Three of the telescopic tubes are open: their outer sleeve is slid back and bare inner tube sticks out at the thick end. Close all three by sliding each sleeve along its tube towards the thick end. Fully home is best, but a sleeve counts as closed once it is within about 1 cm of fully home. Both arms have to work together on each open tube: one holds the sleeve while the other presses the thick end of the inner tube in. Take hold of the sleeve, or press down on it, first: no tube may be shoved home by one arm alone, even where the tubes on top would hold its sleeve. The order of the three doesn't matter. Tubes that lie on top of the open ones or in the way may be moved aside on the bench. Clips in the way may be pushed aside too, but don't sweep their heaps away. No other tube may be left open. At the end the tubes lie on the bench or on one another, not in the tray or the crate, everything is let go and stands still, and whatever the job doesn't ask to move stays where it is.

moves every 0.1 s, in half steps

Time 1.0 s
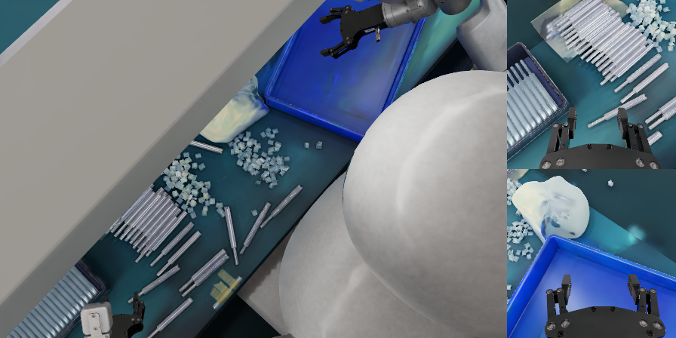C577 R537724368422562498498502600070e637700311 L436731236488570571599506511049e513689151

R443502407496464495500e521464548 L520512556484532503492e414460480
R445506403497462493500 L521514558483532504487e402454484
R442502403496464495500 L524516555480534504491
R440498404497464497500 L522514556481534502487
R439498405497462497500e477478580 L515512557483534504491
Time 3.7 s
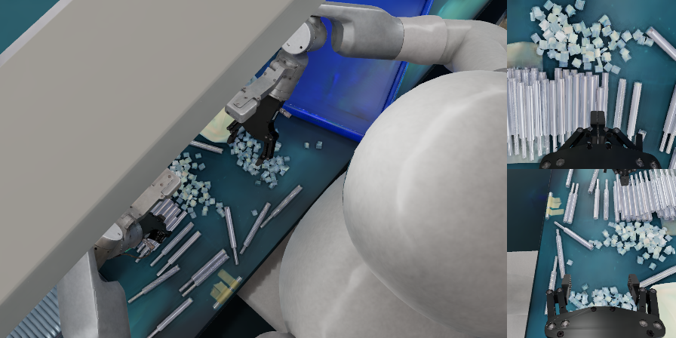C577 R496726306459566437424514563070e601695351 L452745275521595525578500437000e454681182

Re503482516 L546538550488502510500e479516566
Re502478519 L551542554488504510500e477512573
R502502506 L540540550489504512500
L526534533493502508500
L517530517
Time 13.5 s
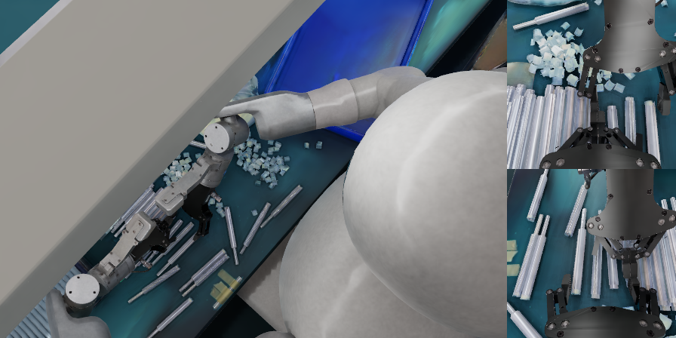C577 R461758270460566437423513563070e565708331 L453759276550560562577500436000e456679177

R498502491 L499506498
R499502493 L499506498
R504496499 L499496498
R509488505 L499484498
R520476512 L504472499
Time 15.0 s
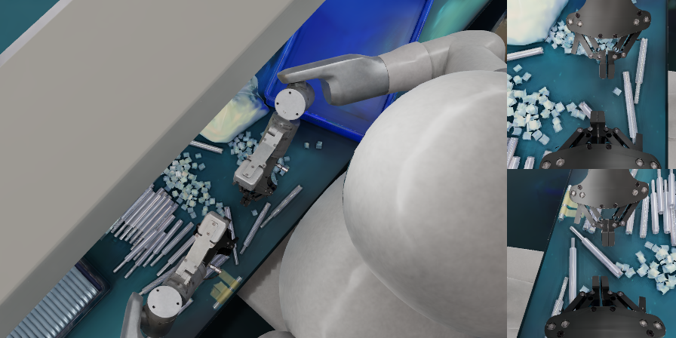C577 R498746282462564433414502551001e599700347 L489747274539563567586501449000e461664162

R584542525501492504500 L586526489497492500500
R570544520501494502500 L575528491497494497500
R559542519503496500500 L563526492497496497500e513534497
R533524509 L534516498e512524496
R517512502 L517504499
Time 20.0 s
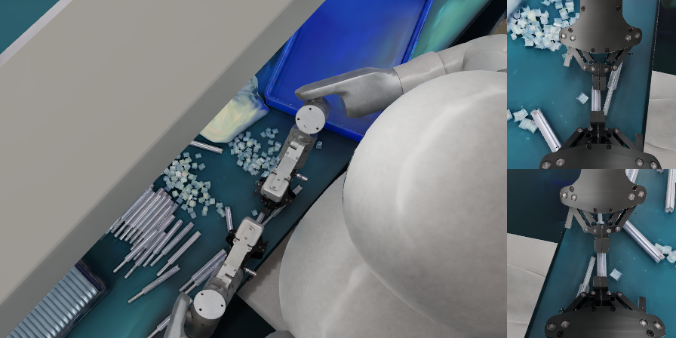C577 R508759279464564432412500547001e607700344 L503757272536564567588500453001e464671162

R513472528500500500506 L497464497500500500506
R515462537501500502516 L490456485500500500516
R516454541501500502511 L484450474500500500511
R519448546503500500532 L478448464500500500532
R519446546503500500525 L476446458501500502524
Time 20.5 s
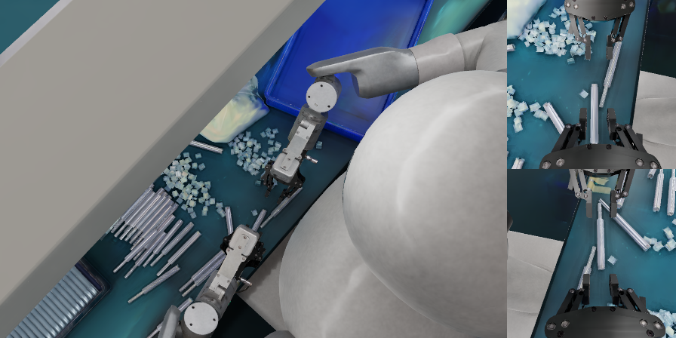C577 R512748287465564431411501546030e612693348 L500745267537564568588500453031e463658159

R516448546503502500536 L475452456500500503536
R516452541503502500524 L476458458498500501523
R511464532503500500523 L479468468498500501523
R507476525501500502512 L484480477498500501512
R503488513500500500507e509498498 L494490489500500500507
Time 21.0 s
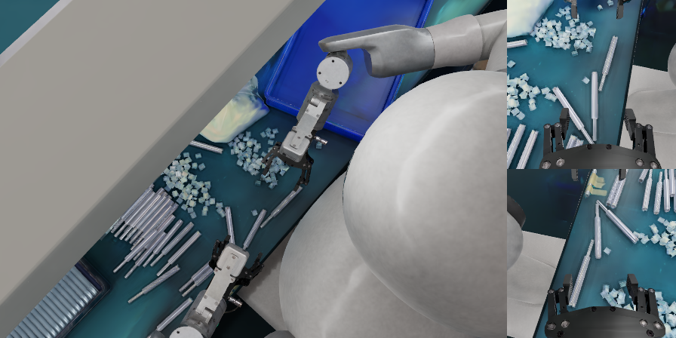C577 R516739294464564432411500547067e617686351 L496737259536564568588500453068e466641156

R501496507e505504496 L497496497
hold
hold
hold
hold
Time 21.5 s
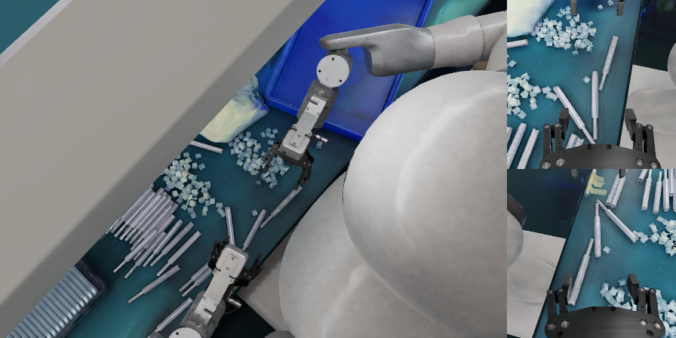C577 R516739295464564432411500546068e617687351 L495737259536564568588500453068e466640156

hold
hold
hold
hold
hold
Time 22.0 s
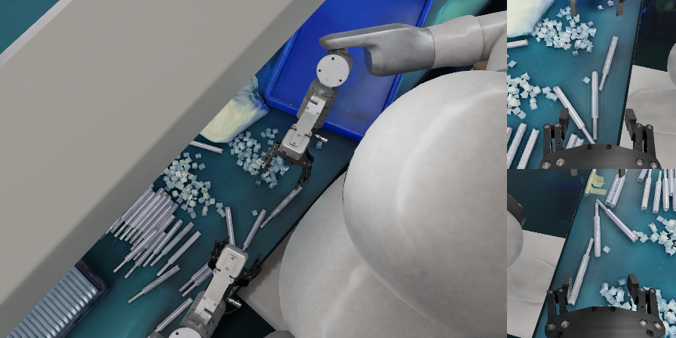C577 R515739295464564432412500547068e617687351 L495737259536564568588500453068e466640156

hold
hold
hold
hold
hold
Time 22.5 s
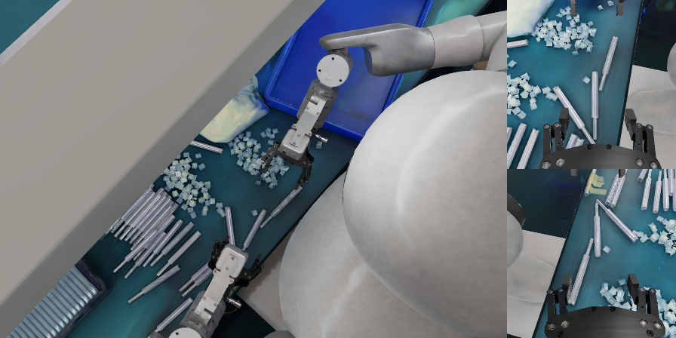C577 R515739295464564432412500547068e617687351 L495737259536564568588500453068e466640156

done
